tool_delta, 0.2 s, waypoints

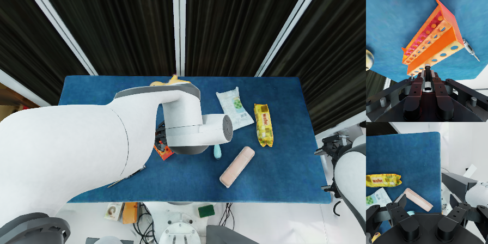R 386 532 83, 0 100 -2, -7 -2 -100, 85. L -98 705 241, -68 71 18, -25 0 -97, 10. Camera 833, 1 92 39, 100 -2 0

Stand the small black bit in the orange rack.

R500500500 L501499500500500500521
